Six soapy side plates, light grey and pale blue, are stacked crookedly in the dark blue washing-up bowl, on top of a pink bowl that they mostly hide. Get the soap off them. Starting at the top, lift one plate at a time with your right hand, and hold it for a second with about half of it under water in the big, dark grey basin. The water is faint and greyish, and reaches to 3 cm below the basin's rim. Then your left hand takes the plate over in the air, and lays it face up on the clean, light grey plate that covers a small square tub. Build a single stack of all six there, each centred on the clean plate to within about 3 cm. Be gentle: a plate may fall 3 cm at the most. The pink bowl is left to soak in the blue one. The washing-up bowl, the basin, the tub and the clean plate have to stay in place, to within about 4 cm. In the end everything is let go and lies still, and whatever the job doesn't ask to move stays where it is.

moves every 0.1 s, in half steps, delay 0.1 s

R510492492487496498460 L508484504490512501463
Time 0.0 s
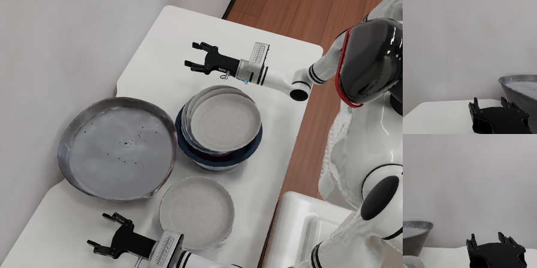C559 R492720451405493530531493595062e596679421 L441728322407506537537503593062e544677280

R522484484475492496460 L516466509482522502463
R538470476459486493468 L526446508470534506475
R546464467448482491487 L533438516463544509494
R552460460441482489500 L538436516459550510500
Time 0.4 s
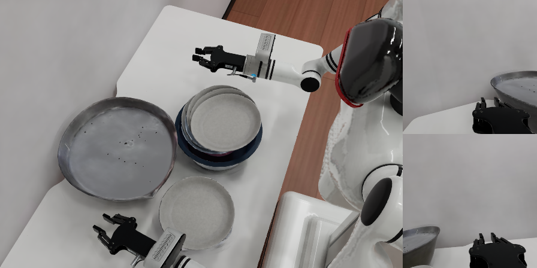C559 R497716447403502524524513596021e613675430 L444720325415511552553519583026e545672264

R554462455440482487500 L541440519458552513500
R552464450440484487500 L541446519457552515500
R551468448441486485500 L540450522457552517500
R552472443441486483500 L540454522458552519500
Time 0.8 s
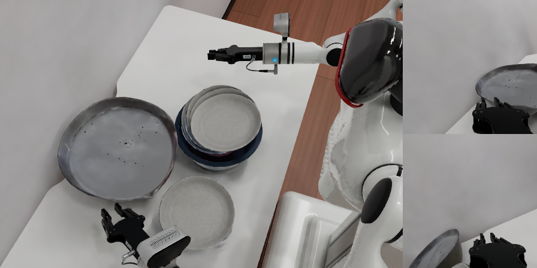C559 R508709438402517508516552584019e630661441 L452709328437522574574545550026e537653246

R554474443442488480500 L539458520458552519500
R552480437441490478500 L541464519459554521500
R551482433441492478500 L542468521459554523500
R550486431444494475500 L542474521461554522500
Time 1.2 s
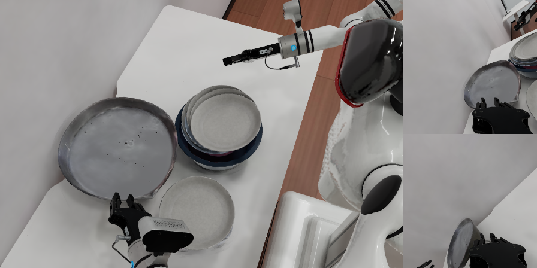C559 R518703426405530490520581555019e635645450 L460702332462539584577564505026e525632244

R547488430444494473500 L542476521461554522500
R545492424444494473500 L539482520462554524500
R546496422448494472500 L539484520463554526500e459412559
R545500418447496470500 L539488520466550523500e465416563
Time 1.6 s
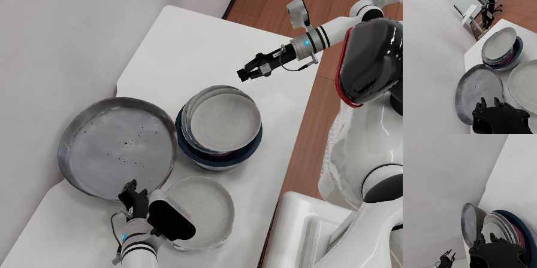C559 R526701414411539475533591523019e634633456 L468698336483555582563570465026e517616250

R543506417449496469500 L536488517467546520500
R542512415449496469500 L530494513474538518500
R541516413450496467500 L523494511481530513500
R538520416455498469500 L512498504489514506500e492472532
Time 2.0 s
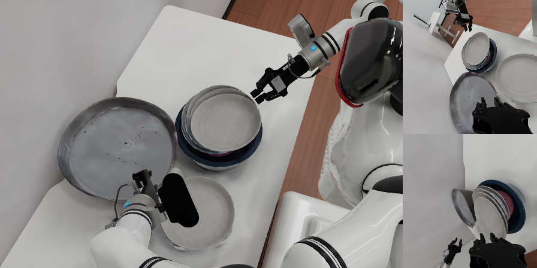C559 R536703395422544455556581484019e626629460 L475696339499572569534565432026e511602261

R533524418456498471500 L503496503
R526526436464498477500
R518524455476498485500
R511514477489498493500
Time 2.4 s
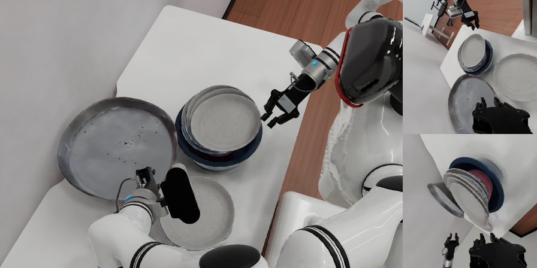C559 R542707381431543442570562463019e618633462 L476696340501574567530564429026e511599265

R504504492 Le496492512
Le496492512
hold
hold
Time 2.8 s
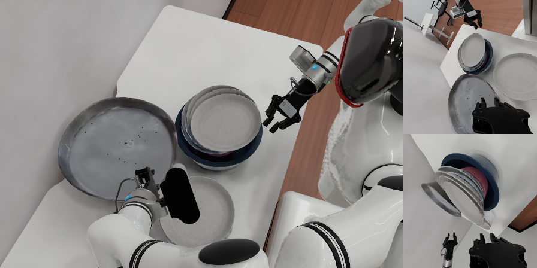C559 R542708379432542440571559462019e617635462 L476696339500574567530564429026e511598266

hold
hold
hold
hold
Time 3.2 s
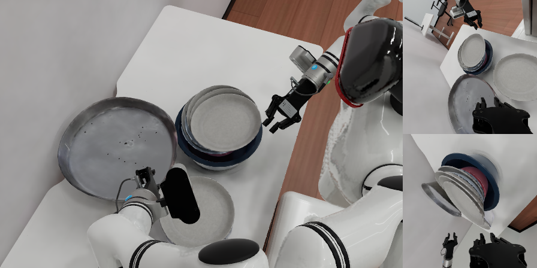C559 R542708379432542440571559462019e617635462 L476696339501574567530564429026e510598266

hold
R490510497
R481518494501500497500
R475524494
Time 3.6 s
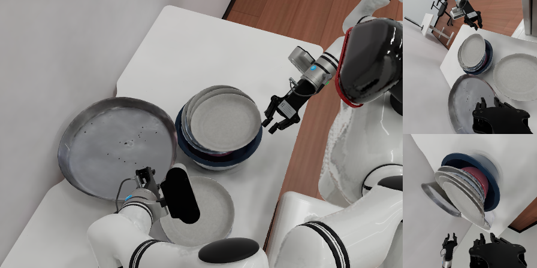C559 R541709378433543440571559463019e616636462 L476696340501574567530564429026e510598266

R475526496
R478526499
R481524500
R485518501
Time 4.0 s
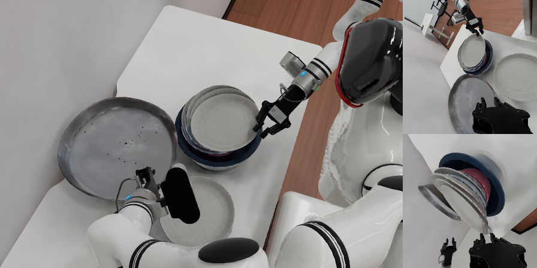C559 R537714378433544440572559463019e613640461 L476696340501574567530564429026e510598266

R489514500
R495506498499500498482
R499502496499500498482
R501500497500500500491
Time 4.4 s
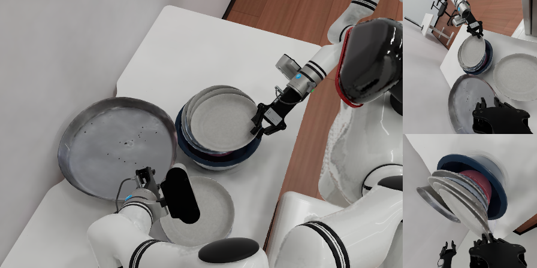C559 R535717378433544440572559463007e610642460 L476696340501574567530564429026e510598266

hold
hold
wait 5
R497482499
R496464499
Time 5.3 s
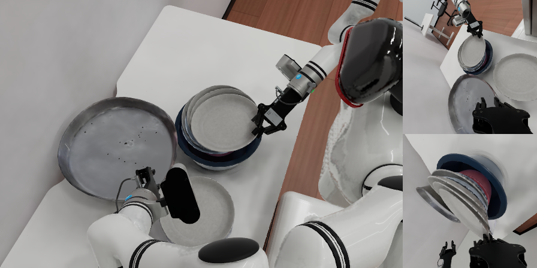C559 R535717378433544440572559463004e611642460 L476696340501574567530564429026e510598266

R482438498498502501498
R471428496497504499498
R436444487494504496498
R410470479492504488498
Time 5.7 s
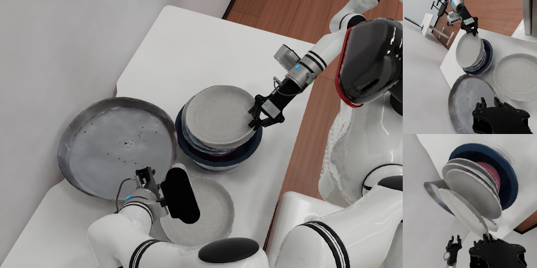C559 R530706377433544441572559462004e612638461 L476696340501574567530564429026e510598266

R394484472491504486498e343474505
R395490474494504489498
R398494475497502491498
R396492476496502489498
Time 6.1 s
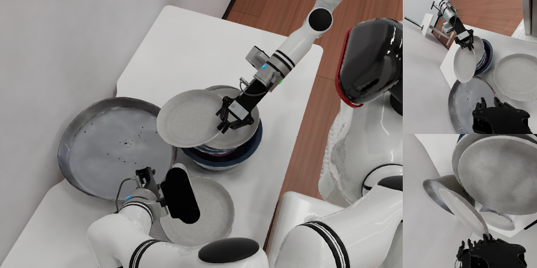C559 R510702372435547441575550457004e587634460 L476696340501574567530564429026e510598266

R393490474496502489498
R393490474497502491498
R393490474497502491498
R396494476494502489498
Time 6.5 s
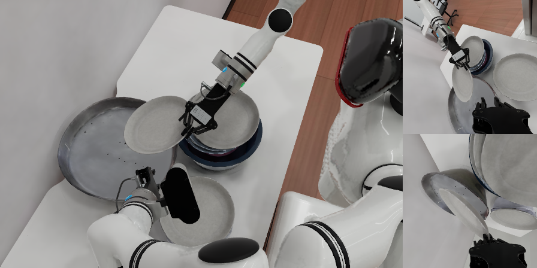C559 R491701368437550440578543454004e570630454 L476696340501574567530564429026e510598266

R403514477493502486498
R410536481491504480498
R434556487492504477498
R452566491492504477498
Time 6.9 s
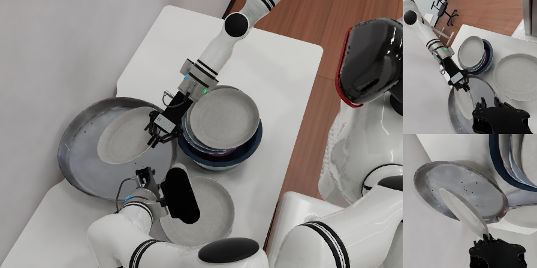C559 R470706363442554439581531451004e557634441 L476696340501574567530564429026e510598266

R475560496493504481498
R486544496493504486498
R493520498495502493498
R495504498
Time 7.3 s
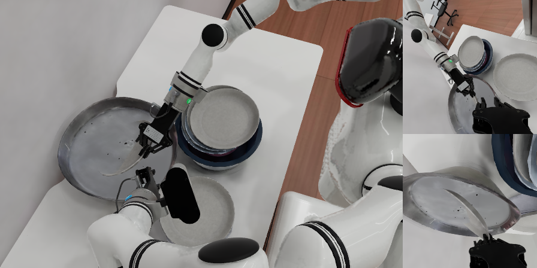C559 R465717363448558438583519448004e553642432 L476696340501574567530564429026e510598266

R497496497
R499496498
R499496498
R499496498
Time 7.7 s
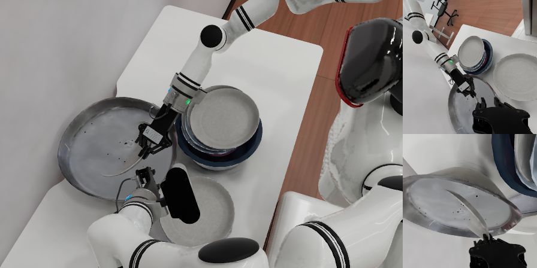C559 R465718363448558438583518447004e553643431 L476696340501574567530564429026e510598266

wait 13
R508482504500492506498
R515462505501484515498
R526444512499476522498
R536432513499470526498
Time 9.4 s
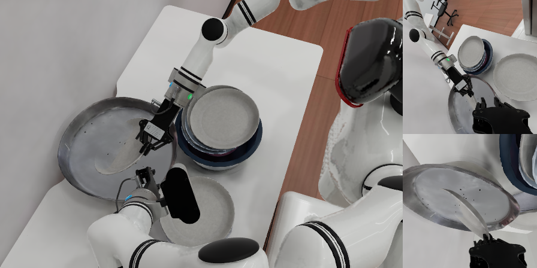C559 R467712363449554433586525455004e555642434 L476696340501574567530564429026e510598266

R554440508499468528498
R568452501499464528498
R583474494501464525498
R586486491502468525498
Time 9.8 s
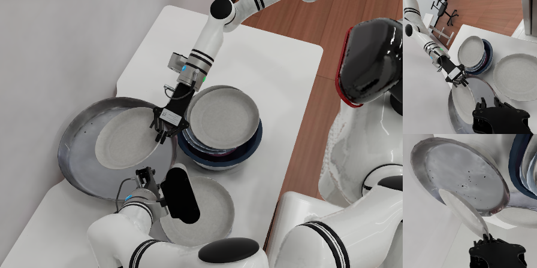C559 R479701364457545422587543477004e562643443 L476696340501574567530564429026e510598266

R575496490502474518498
R556498491500480513498
R527500497500492506498
R510502499
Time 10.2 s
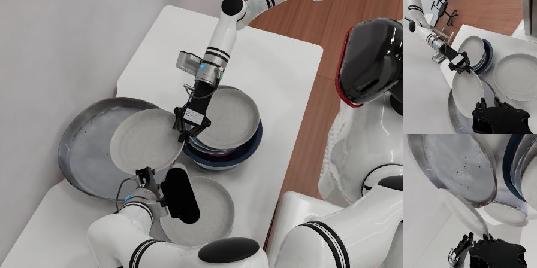C559 R491699362465541416584554492004e568646447 L476696340501574567530564429026e510598266

hold
R501504502
R501504502
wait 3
L498510513
L496520529499500504500
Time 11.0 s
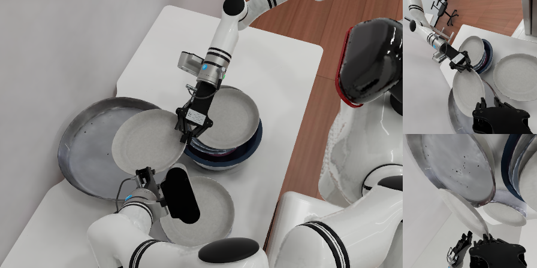C559 R492699362465541416583554492004e569646447 L476696340501574567530564429026e510598266

L493526534
L498528535
L499524526e485510535
L497518520e487504534
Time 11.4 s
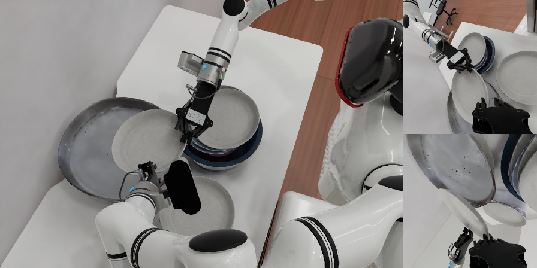C559 R492699362465541416584554492004e569646447 L476702346500574567529564429026e508601270

L496510508500500500473
L496504501500500500473
L495502498500498500485
L497502499500498500495
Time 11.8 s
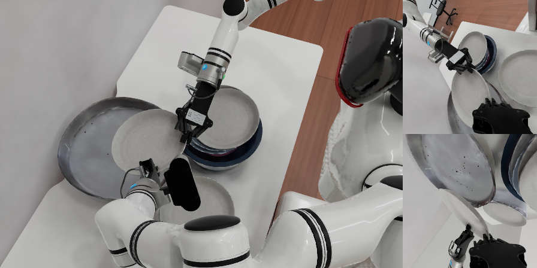C559 R492699362465541416584554492004e569646447 L476703348500574567528564429006e506602273

L497500499500500500495
L497500497498500501495
hold
hold
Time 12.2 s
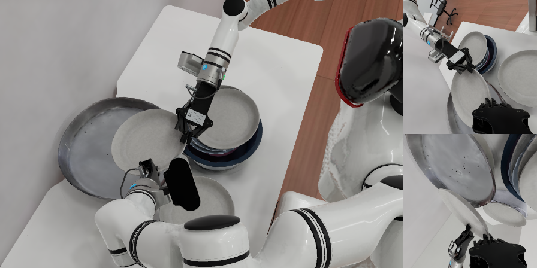C559 R492699362465541416584554492004e569646447 L476703348500574567529564429006e506602274

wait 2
R500500500500500500516
R500500500500500500516
R500500500500500500512
L504498505
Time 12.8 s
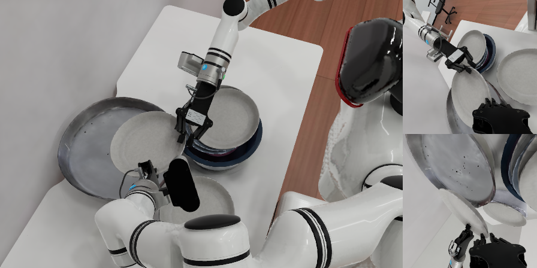C559 R492699362465541416584554492017e569646447 L475704347499575566529564428006e506602274

L504498505
L501498504
L501498504
R516478509
R531456516
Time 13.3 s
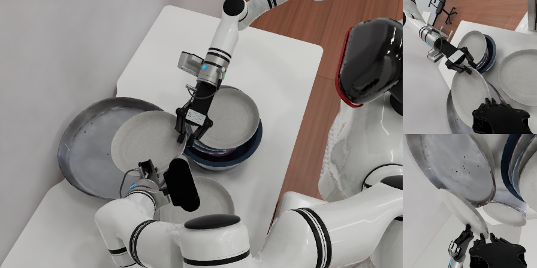C559 R493699362465541416584554492018e571645448 L476704347500575566529564428006e507602273

R559470530505506502500 L512504487503500501495
R582496534510514505500 L526510472503500503495
R600522537514518504500 L541518449501498504495
R599526535512520504500 L549520442502496506495e526496442
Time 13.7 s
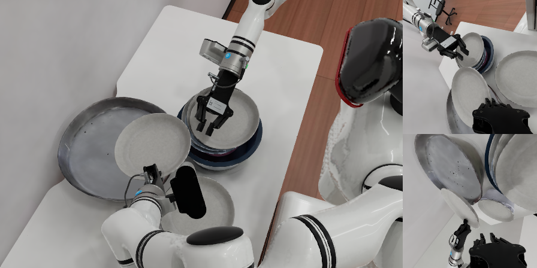C559 R506695368459544420582556489018e584639458 L479705344498574568526566429006e508602269

R596532536512520504500 L560524430503496508495
R591534535512520504500 L567528421504496505495
R586538537512522504500 L572530415504496505495
R583542536512522504500 L570528416505494507495
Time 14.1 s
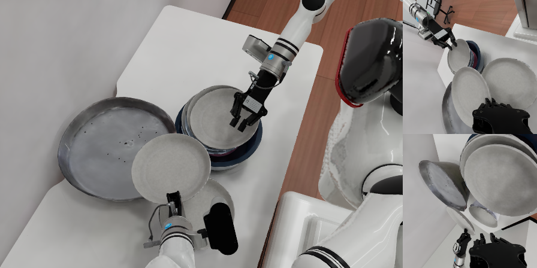C559 R524702375447549431578560483018e606636462 L491709331493572570521569431006e516603255

R576544535511520502500 L564538424504494505495
R570546535511520502500 L559546432504494505495
R552538528507516502500 L540556456503496503495
R537528521504512501500 L525564474503496501495
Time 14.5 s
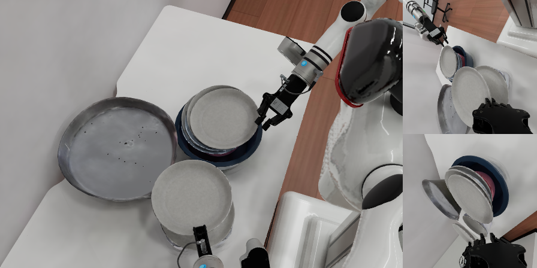C559 R540711382437553443574564478018e627638457 L502717317488569571518572433006e526610242

R515514514503506501500 L507560491
R504504505 L504558499501498502495
L499542503
L500532500
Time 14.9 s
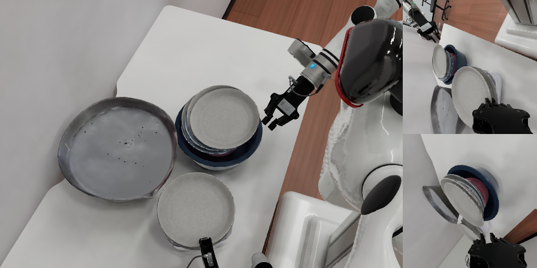C559 R543713384435553446573564476018e636640452 L504728315486568572518573434006e528621240

L499516498
L502506499
L504502499
L504502499
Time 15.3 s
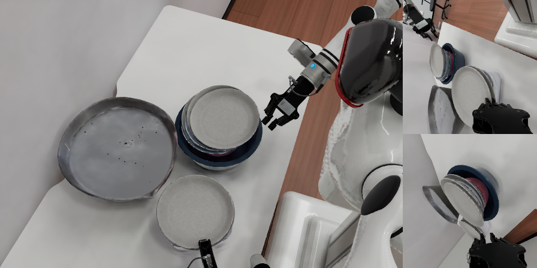C559 R543713384435553446573565476018e636640452 L503731315485568572518573434006e528624240

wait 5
R492508501 L502500499500500500514
R481516500499500498500 L500500500500500500509
R477522502 L501492491500500500506
R479524501 L503486478
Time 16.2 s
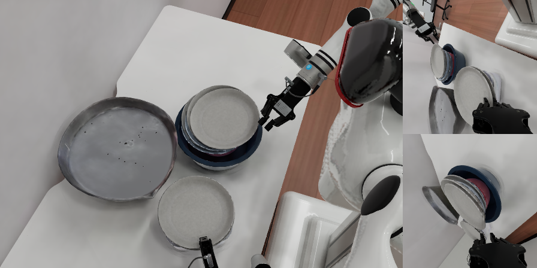C559 R540715384435553446573565476018e633642453 L504731315486568572517574435013e528624240

R484524502 L507474466
R485522499 L510464462
R489516500 L509466465
R491512499 L506472470
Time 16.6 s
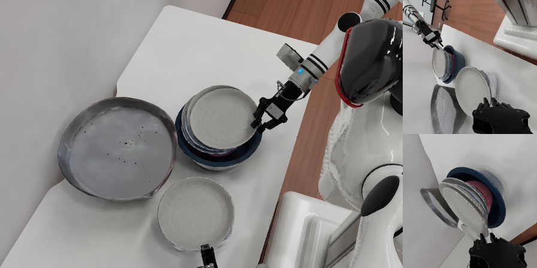C559 R536719385435553446573565476018e629646453 L505726309485568572517573434013e530618238

R496508499497502499483 L504484486
R499504498497502499482 L502494495
R504502499499500498492
hold
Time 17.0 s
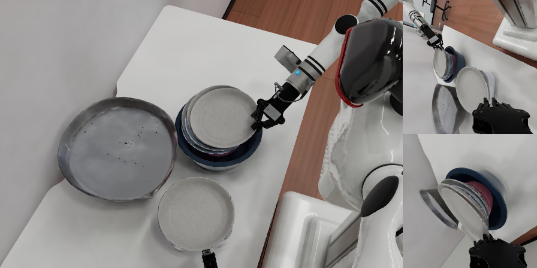C559 R535721385435553446573564476004e629647453 L505723306485568572517573434013e531615237

hold
hold
hold
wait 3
R500482500497500499497 L489488510499500498512
